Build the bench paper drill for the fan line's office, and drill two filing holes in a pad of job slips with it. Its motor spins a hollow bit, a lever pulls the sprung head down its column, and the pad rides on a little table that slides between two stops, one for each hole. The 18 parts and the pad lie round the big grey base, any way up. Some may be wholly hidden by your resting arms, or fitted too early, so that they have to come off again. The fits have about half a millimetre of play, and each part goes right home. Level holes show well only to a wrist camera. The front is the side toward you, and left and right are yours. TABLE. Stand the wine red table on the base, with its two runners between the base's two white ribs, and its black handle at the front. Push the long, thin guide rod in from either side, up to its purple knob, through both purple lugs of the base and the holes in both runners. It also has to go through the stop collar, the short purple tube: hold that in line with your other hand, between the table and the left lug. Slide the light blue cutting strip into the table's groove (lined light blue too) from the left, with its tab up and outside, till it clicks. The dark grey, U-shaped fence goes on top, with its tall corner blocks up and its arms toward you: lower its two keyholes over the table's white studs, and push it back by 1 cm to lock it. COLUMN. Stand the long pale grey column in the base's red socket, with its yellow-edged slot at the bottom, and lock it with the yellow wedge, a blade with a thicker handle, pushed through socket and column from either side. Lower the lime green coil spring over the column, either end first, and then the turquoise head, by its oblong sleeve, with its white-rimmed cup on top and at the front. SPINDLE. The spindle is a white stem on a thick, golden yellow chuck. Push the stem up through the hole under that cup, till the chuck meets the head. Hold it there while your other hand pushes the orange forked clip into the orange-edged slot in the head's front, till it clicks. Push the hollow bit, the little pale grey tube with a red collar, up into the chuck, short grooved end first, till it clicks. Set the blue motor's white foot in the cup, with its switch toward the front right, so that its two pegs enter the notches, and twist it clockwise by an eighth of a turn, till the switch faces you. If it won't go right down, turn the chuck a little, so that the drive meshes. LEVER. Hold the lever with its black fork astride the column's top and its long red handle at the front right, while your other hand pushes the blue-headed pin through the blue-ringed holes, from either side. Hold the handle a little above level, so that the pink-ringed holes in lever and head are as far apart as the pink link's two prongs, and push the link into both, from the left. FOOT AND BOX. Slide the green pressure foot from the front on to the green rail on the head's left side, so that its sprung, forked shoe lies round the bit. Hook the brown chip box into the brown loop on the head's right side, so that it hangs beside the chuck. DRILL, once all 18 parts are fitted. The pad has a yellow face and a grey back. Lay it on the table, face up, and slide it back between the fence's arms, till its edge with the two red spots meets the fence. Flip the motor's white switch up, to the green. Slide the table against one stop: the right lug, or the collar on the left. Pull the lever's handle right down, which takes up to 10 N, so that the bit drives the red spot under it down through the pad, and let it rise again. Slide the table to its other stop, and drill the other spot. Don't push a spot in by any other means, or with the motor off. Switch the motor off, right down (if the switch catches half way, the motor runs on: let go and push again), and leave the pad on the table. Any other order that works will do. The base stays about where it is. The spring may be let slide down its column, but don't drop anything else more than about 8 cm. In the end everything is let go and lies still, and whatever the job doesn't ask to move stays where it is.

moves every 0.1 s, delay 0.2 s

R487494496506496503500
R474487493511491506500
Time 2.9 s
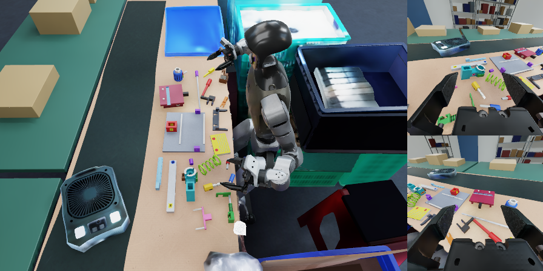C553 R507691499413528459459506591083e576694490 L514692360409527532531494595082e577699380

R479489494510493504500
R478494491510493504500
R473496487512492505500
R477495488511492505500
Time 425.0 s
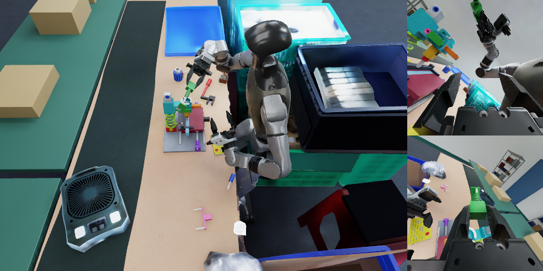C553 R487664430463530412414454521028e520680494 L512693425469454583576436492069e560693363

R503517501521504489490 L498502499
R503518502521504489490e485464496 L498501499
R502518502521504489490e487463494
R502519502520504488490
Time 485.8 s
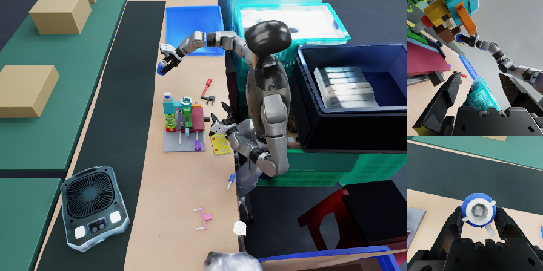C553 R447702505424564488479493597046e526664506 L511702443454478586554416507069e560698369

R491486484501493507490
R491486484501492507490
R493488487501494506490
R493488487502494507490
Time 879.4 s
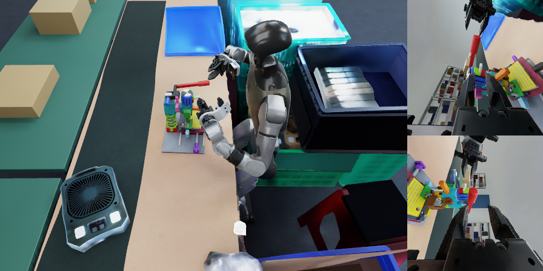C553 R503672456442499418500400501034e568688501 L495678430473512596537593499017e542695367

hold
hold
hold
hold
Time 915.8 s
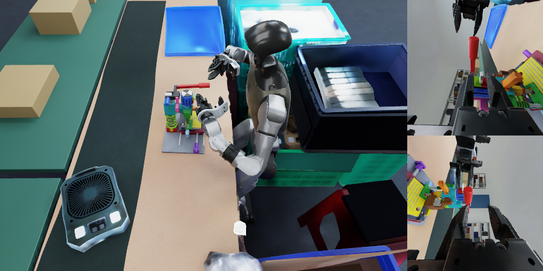C553 R503672456442499418500400501034e568688501 L493681438471505596517599500020e538691365

L500500502500501502480
L500500502500501502480
L500500502500501502493
L500500502500501501495
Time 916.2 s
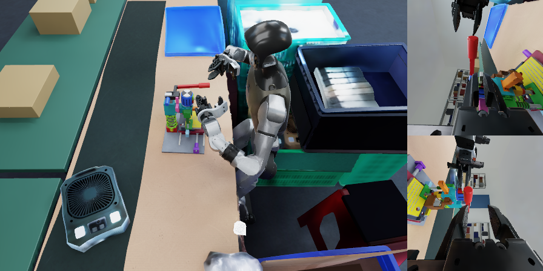C553 R503672456442499418500400501034e568688501 L493681439472505596516599499006e537691365

L500500501500500500495
L500500501500500500495
hold
hold
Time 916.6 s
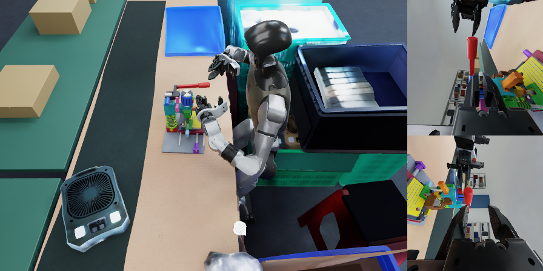C553 R503672456442499418500400501034e568688501 L493681439472505596515599499005e537691365

hold
hold
hold
hold
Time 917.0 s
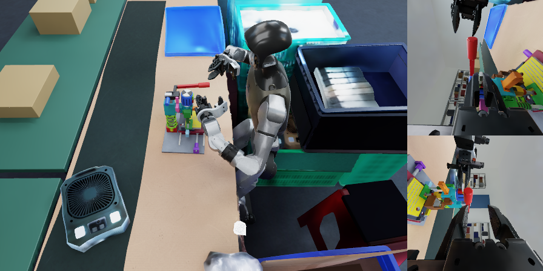C553 R503672456442499418500400501034e568688501 L493681439472505596515599499005e537691365

hold
hold
L500501500501500508495
L500502500501500515495
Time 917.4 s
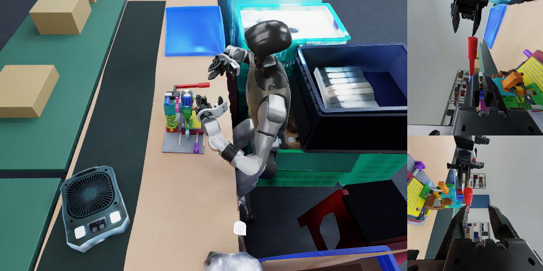C553 R503672456442499418500400501034e568688501 L493681439472505596516599499005e537692366

L499503499502500521495
L499504499501500522495
L499505499501499523494
L498506499500499522494
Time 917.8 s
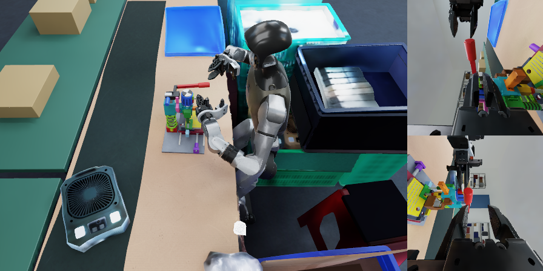C553 R503672456442499418500400501034e568688501 L493681439472496596495600502007e538694367

L497507499500499522493
L498509499499499522493
L497510499499499521492
L496510499498498521492
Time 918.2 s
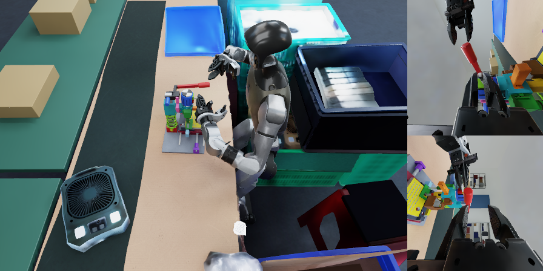C553 R503672456442499418500400501034e568688501 L494682439475485596467594506009e538696369

L495511499498498520491
L494512499498497521491
L493512498497497513491
L493511498496497505491
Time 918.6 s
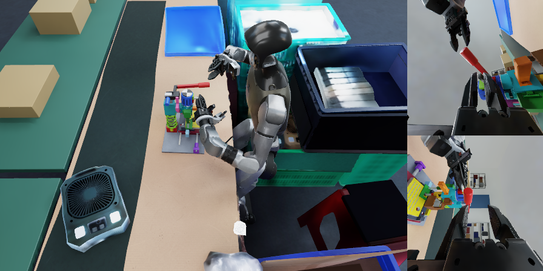C553 R503672456442499418500400501034e568688501 L494682440481476595444582510010e538697371

L493511499496497499491
L494510499496497498491
L494510499496497498491
L494510499496497498491
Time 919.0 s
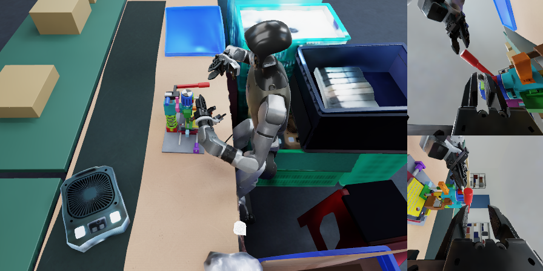C553 R503672456442499418500400501034e568688501 L494682440483474595439578510010e538698372

L493511499496496498491
L494511499496497498491
L494511499496497498491
L494511498496497498491
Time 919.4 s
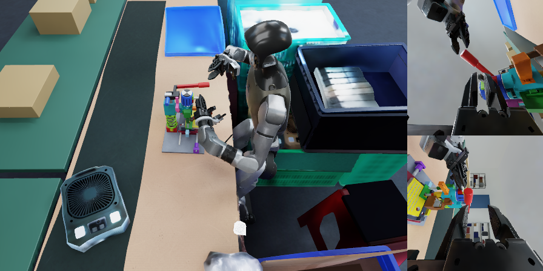C553 R503672456442499418500400501034e568688501 L494682440483474595438578510010e538698372

L494510499496497498491
L494510499496497498491
L494510499496497498491
L494510499496497498491
